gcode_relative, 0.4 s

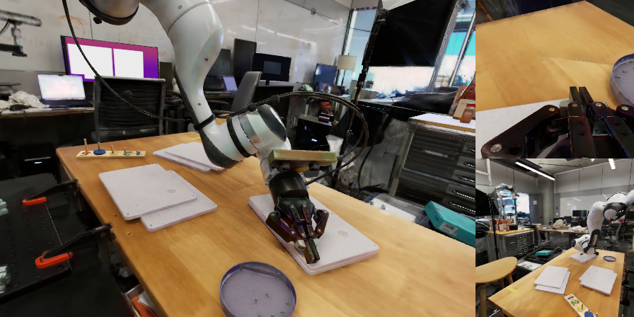R 465 -394 34, -47 -77 -44, -86 52 1, 2. Camera 107 -541 333, 67 66 -34, 72 -69 8

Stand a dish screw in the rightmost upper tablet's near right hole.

G91 G1 X0.0 Y0.1 Z-0.4 A-0.1 B0.0 C0.1 S29.2
